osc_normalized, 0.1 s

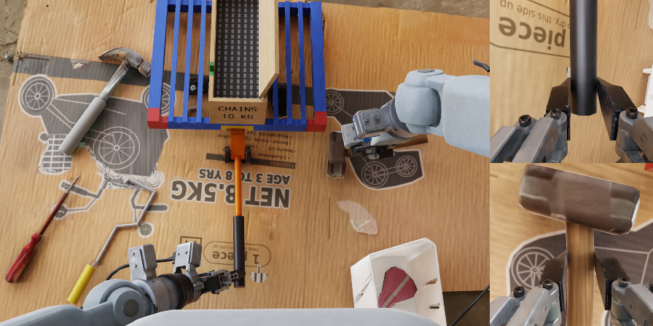R 433 -231 46, 2 15 -99, 98 19 5, 24. L 181 26 60, 22 -63 -74, 9 -75 66, 22. Camera 107 12 1219, 25 0 -97, -1 -100 0

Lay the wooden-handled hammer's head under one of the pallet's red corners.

[0.000, 0.001, -0.002, 0.000, 0.000, 0.000, 1.00, 0.000, 0.000, 0.000, 0.000, 0.000, 0.000, 1.00]
